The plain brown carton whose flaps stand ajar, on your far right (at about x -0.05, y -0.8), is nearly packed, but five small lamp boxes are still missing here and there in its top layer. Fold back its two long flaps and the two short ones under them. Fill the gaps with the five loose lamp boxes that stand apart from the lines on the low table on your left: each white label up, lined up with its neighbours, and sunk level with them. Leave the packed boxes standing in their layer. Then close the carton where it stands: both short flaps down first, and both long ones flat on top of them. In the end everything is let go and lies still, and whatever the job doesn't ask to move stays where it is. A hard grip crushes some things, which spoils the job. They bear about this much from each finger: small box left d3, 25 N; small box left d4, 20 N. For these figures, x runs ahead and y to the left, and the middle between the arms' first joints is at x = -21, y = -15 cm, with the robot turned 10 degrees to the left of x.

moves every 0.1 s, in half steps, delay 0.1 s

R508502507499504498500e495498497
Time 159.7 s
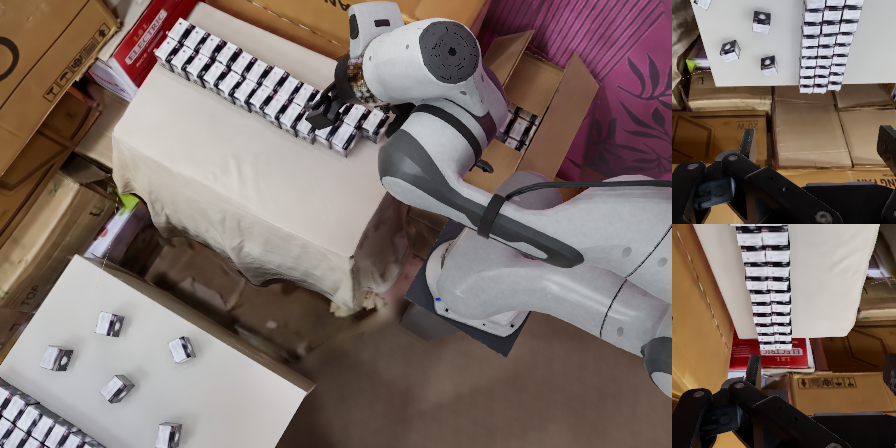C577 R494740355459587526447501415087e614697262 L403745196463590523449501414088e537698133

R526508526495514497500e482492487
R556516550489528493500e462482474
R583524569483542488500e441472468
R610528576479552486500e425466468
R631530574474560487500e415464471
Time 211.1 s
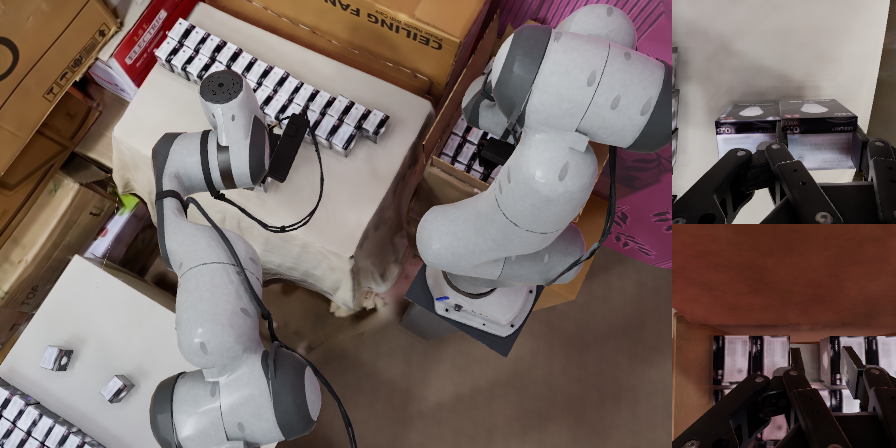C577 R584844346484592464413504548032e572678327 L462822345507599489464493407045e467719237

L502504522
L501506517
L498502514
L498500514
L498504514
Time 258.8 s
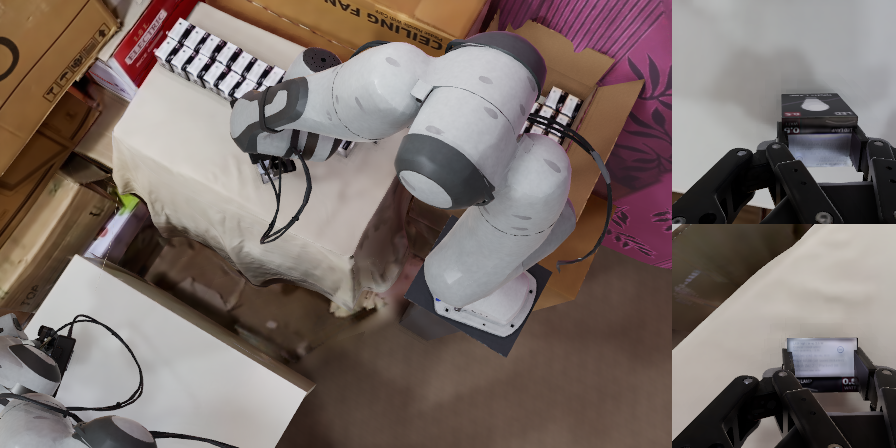C577 R463826351464591480464506593044e539677316 L340883253502600501471501404044e416740206

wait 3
R500462500 L500460500
R500422500 L500422500
R503396500 L502396499
R506404498 L506404498
R506456501 L504456499
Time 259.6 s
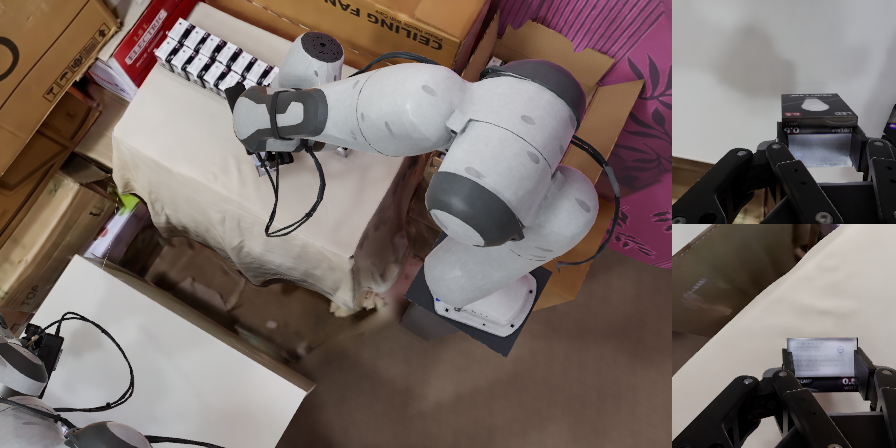C577 R463808350464591480464506593044e547673305 L340864254502600501471501404044e418729204

R503492503 L503494497
R501512502 L502512499
R498504504 L497506503
R497498503 L497498503
hold
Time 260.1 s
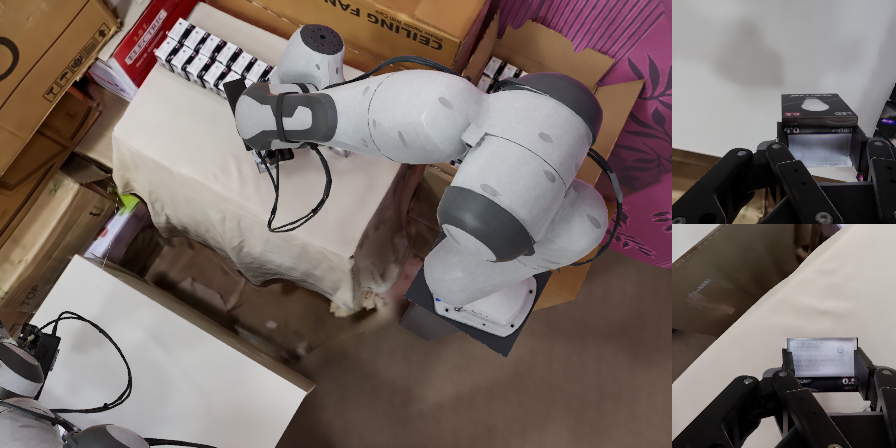C577 R463807351464591480464506593044e550672301 L340863253502600501471501404044e419725204

hold
hold
R528496503498504501500 L514480512
R558492505496508501500 L530460525
R578488504494508499500 L545452533
R572486501496508498500 L549462532
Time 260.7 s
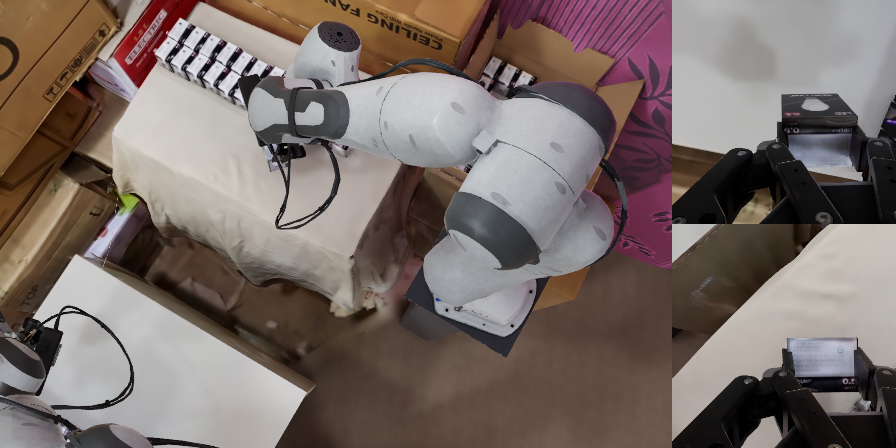C577 R471806352463591479468508594044e553671298 L344858257502600501471502404044e421722205

R568490502497508500500 L549478532
R572492504497510500500 L550480537498502501500
R572490504494510499500 L553478540
R569490503494508499500 L551478538
R571490502496508498500 L548480534496500501500
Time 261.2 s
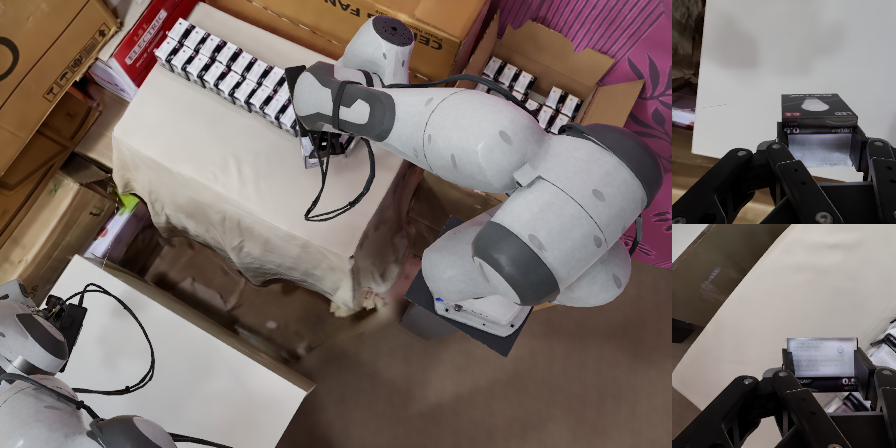C577 R489803352461590479477512596044e562671287 L357851268502600500470501405044e428714209

R572490504496508498500 L549480535
R572488501496508498500 L550480537
R572488504496510498500 L552478536
R571490502496508498500 L549480532498502501500
R571490502494508499500 L550478537
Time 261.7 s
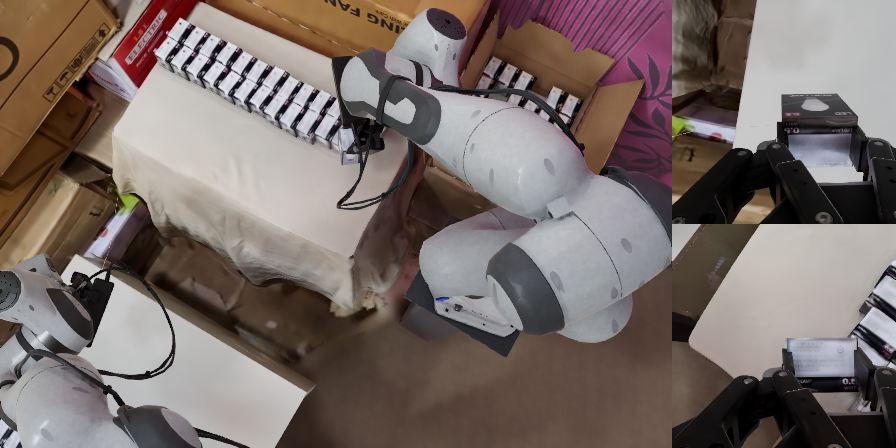C577 R507801354460589479485516598044e567673277 L371846278502600499470500405044e436709213

R569488503494508499500 L550480537
R572488504496508498500 L550478537497500503500
R570486501496508498500 L552480536
R571484502496508498500 L552478536
R571482502496508498500e483510473 L549480535497502500500
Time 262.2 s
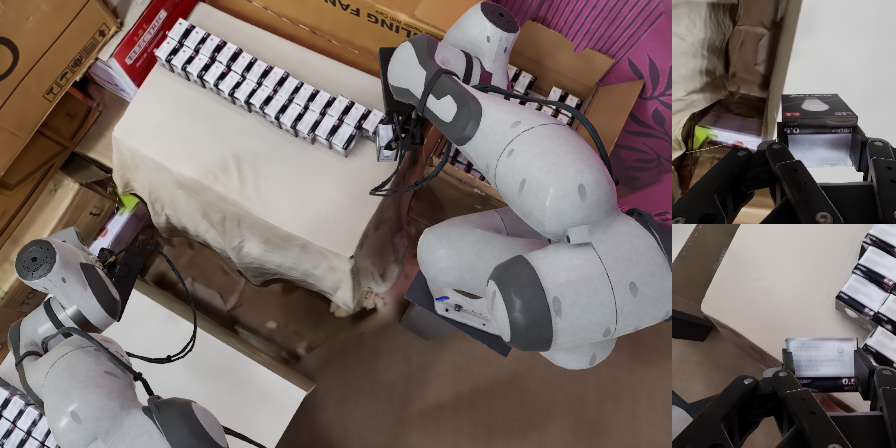C577 R525798355459589478493521598044e567675269 L385841289501600498469498405044e443705216

R569482503496508498500e480508478 L546480535
R568480502497506500500 L548480538
R568478502497506500500 L551478538497502503500
R568478502496508498500 L550478537
R569480503496508498500 L548478538
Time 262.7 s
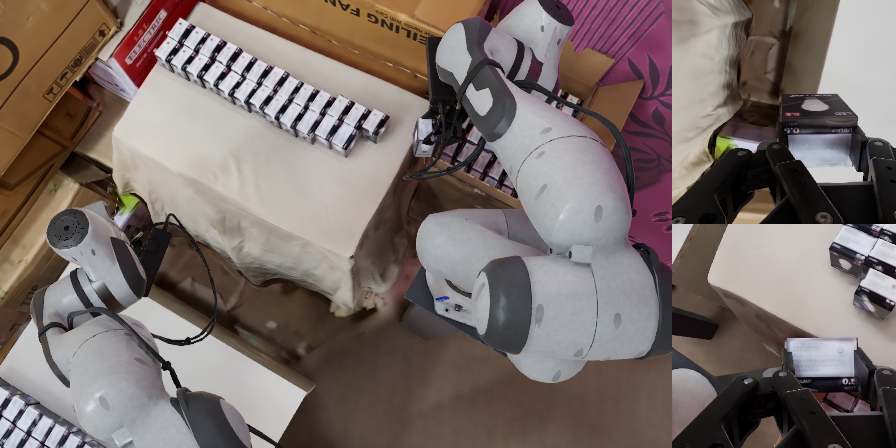C577 R545792356457588479502524597044e564677265 L400835301500600496468497405044e450703219

R563494508497514497500 L547480536
R561508512502518496500 L547480536
R553528519505524493500 L550478540497502503500
R547538524508530491500 L548478538
R542546530508528491500 L548480538
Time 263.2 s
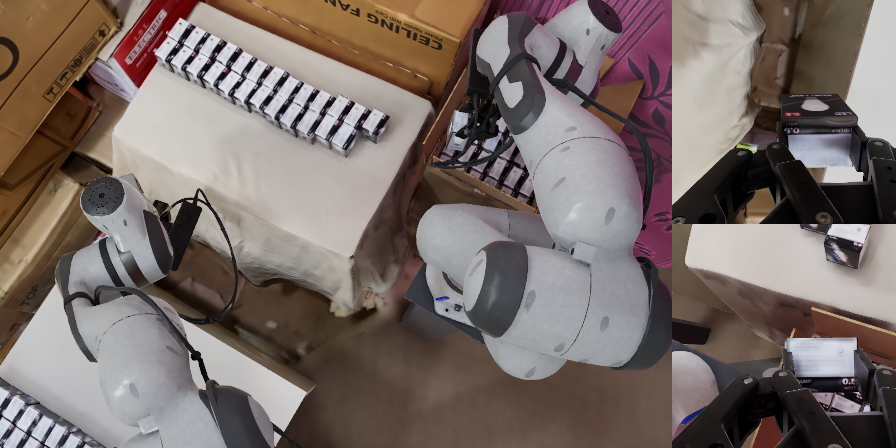C577 R559794359457590488519522596044e562676266 L412831310500600496467496406044e455702222

R539546536508524491500 L547480536
R537546542506516495500 L547480539
R535544544506510495500 L548480541496500501500
R533542548505508496500 L548482541
R532540549505506496500 L548484541
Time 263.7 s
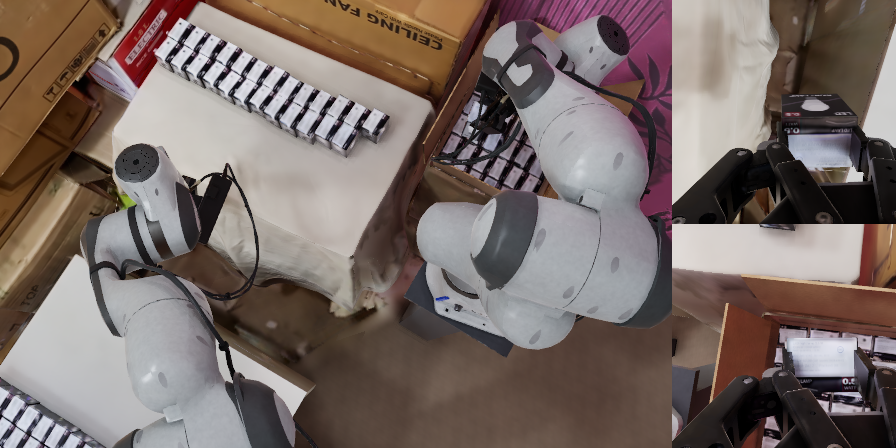C577 R569805369462593501536514592044e564673279 L425825321500600494467494406044e461703225

R531542552506504498500 L547486539498502501500
R533542551506506498500 L547488539
R532542549506506498500 L549490542
R532542549507504497500 L549492542
R533542551506506495500 L548496541
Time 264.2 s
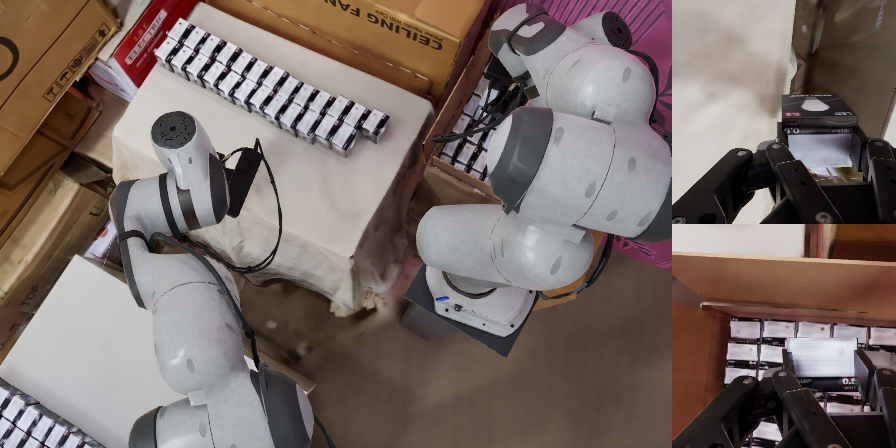C577 R578816382465593507541508591044e568671302 L439822332499600493466494406044e466707229

R532542549505506496500 L548498541
R532540549506504498500 L549500542
R533542551506506498500 L549500542497502503500
R534542549505506496500 L548500544
R530542547505504496500 L548500544
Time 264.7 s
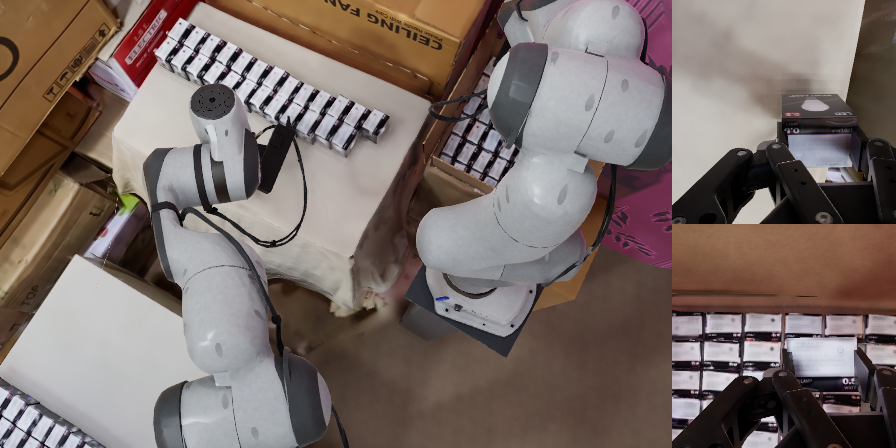C577 R587827394469594514546503589044e570675322 L453822342499600493465493407044e471714235

R517524530 L526500526
R512526518504502499500 L522500521
R511528517 L524498524
R515536519503502497500 L535500528
R508522514 L521502517
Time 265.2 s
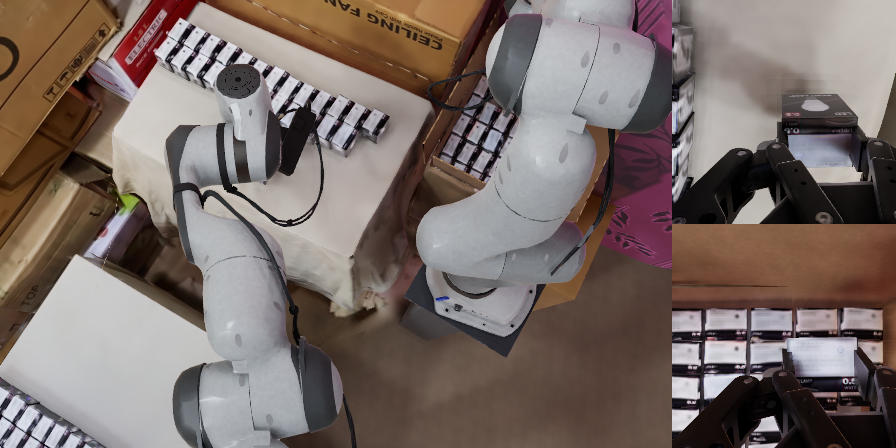C577 R591835401471594517548499588044e572681333 L462822350499600492465492407044e474721239

R502514506 L498498504
R501514502 L492496499
R504522502
R504520505
R501516504
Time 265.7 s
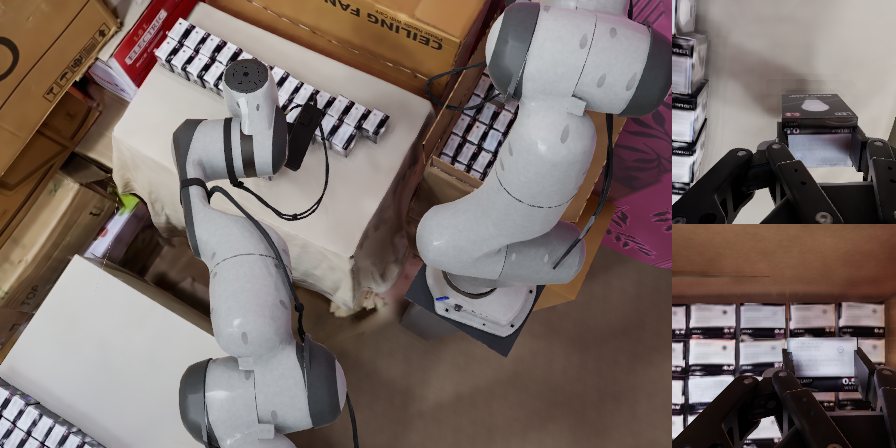C577 R592840402471594517548499588044e573684339 L463822351499600492465492407044e475724240

R501514502
R503516503
R503514503
R503508503
hold
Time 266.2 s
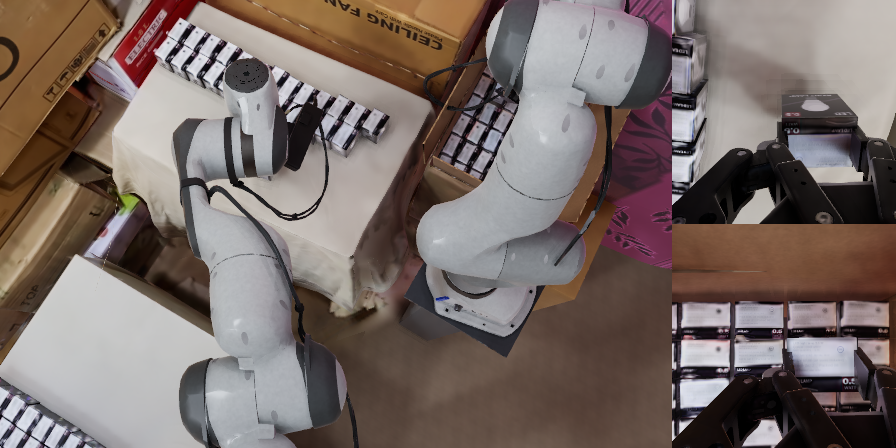C577 R592844403471594517548499588044e574686342 L463822351498600492465492407044e475724240

hold
hold
hold
R500510500 L500512500
R498518501 L500524500
R501528502 L498532501
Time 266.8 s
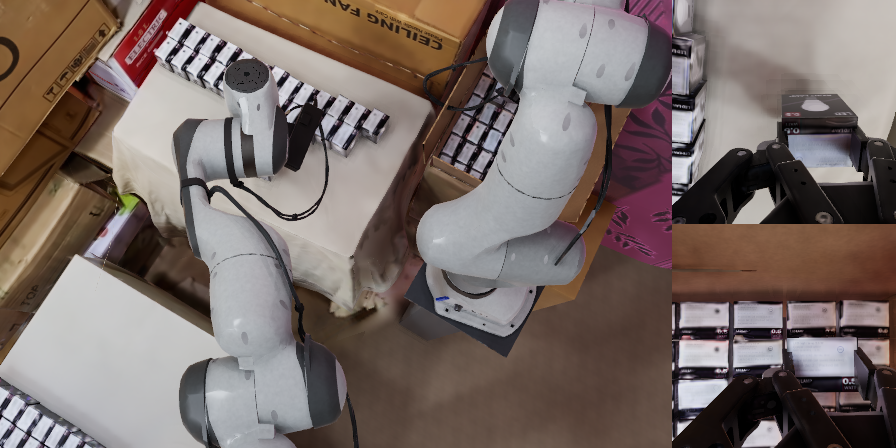C577 R592845403471594518548498588044e574687343 L463823351498600492465492407044e475724240

R503530503 L500528503
R503530503 L500516503
R501526502 L500508503
R501522502 L500508503
R501516502 L500508503
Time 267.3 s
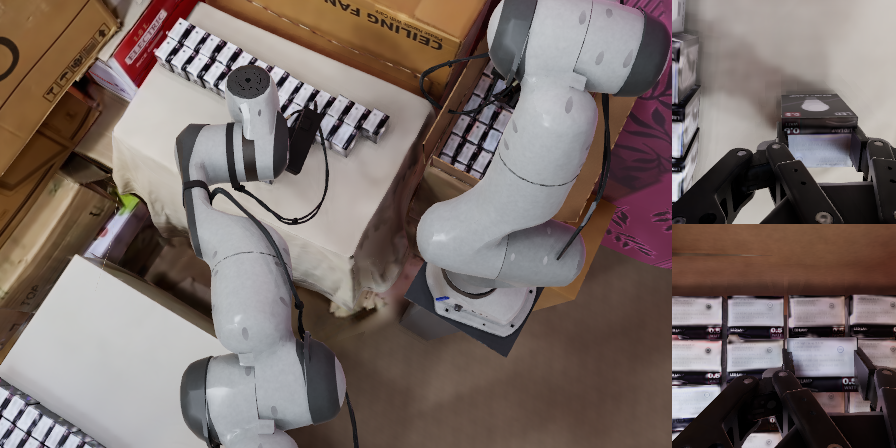C577 R593852403471594517548499588044e575692349 L463828351498600492465492407044e475726241

R503510503 L500508503
R503510503 L501508502
R501512502 L501508502
R501516502 L501506502
R501514502
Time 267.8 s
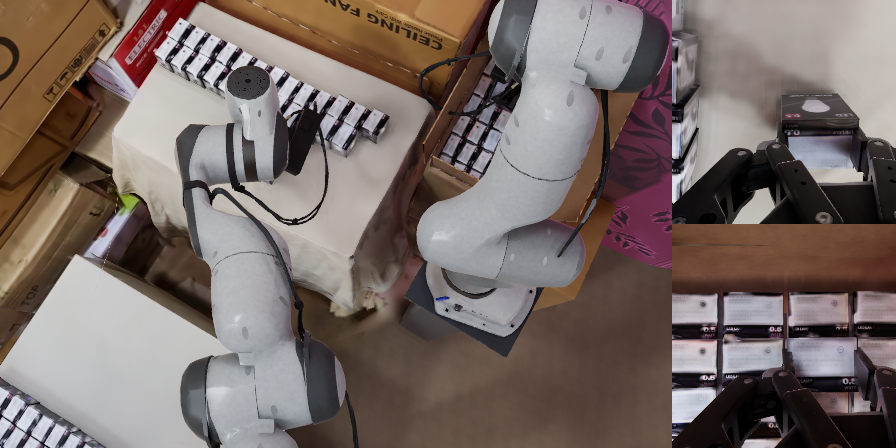C577 R593855403471594517548499588044e576694351 L463828351498600492465492407044e475727241

R501508502500502500510 L501502502500500500528
R501502502500502500510 L500500500500500500528
R501500502500500500508 L500500500500500500525
L497494500500500500515
L499496498500500500506
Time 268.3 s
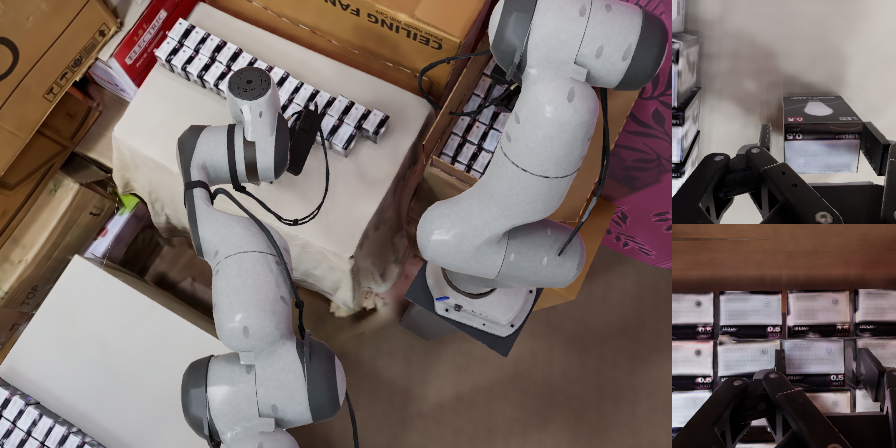C577 R593856403471594518549499587054e577695352 L463829351498600492465492407070e475727242

hold
hold
hold
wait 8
R497470500 L497466497
R497442500 L494432492
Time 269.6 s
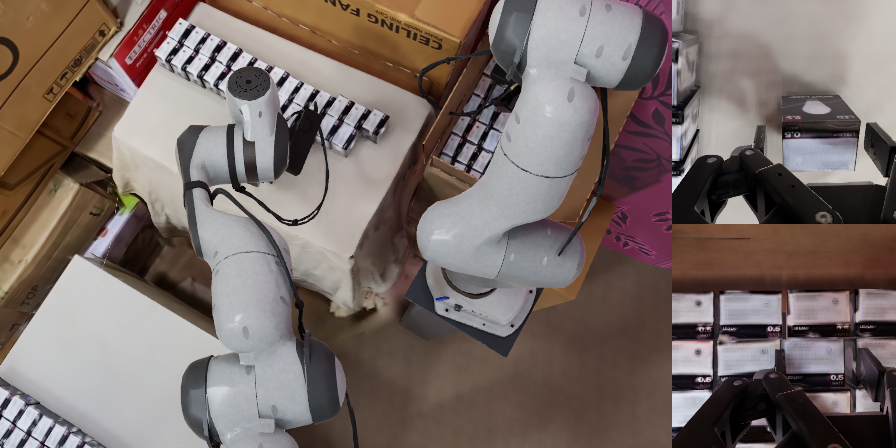C577 R593856403471594517549499587054e576694351 L463828351498600492465492407073e475726241

R493420495 L488420479
R492424491 L483440470
R492438481494500502500 L476472460
R488440476491500502500 L471478457502502499500
R484440464487500503500 L466482448
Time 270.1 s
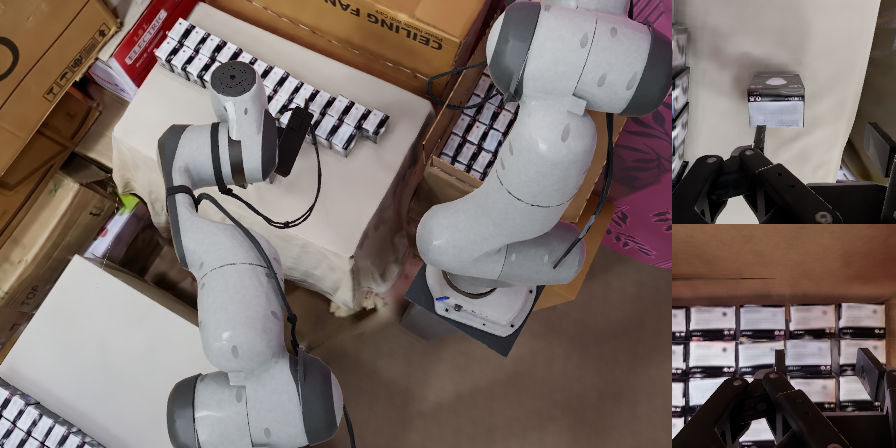C577 R592837401470594515549502587054e573682336 L458812344498600492465492407073e473711234

R481440457485500504500 L465486444502504499500
R482444453484500505500 L465492441
R485444456484500505500 L465492444
R482446455484498505500 L465490444503502500500
R481446457484498505500 L465490444
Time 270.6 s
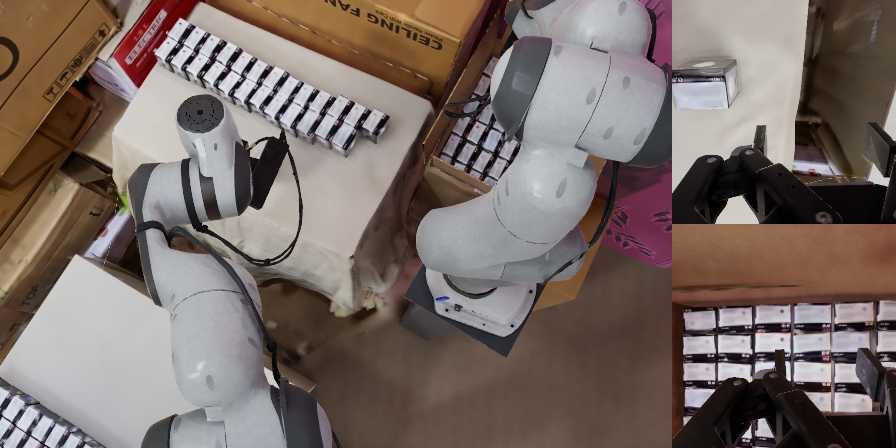C577 R587824391466594503548515586054e571675320 L448809330499600493463493407073e471699224

R479448455487494503500 L467490442502504499500
R477450455490490503500 L465488444
R471452454493488503506 L465488446
R471456454494484502506 L465490444501502502500
R467458455497478500500 L466490445503504500500
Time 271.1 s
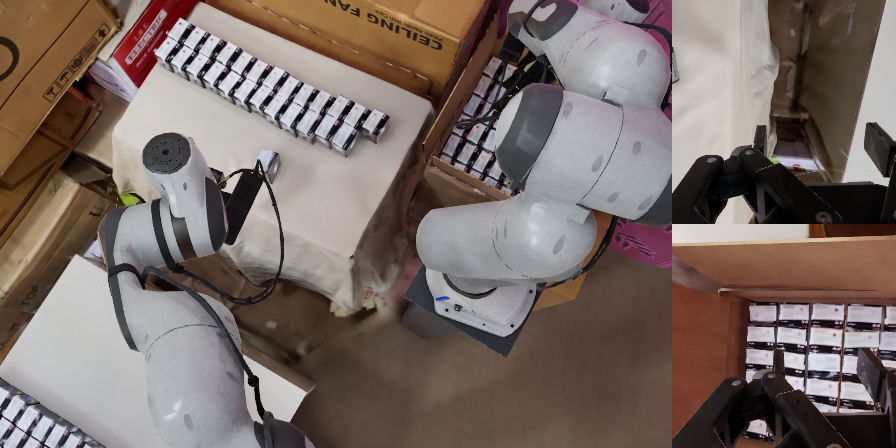C577 R581811379463592490540526588058e570671303 L438806315499600494461494408073e469690214

R464460455498476501500 L466488445
R460462453501474502500 L463488445
R460466453503470500500 L463488445500504500500
R455468454504468499500 L466490445
R455470457504468499500 L466490445502504499500
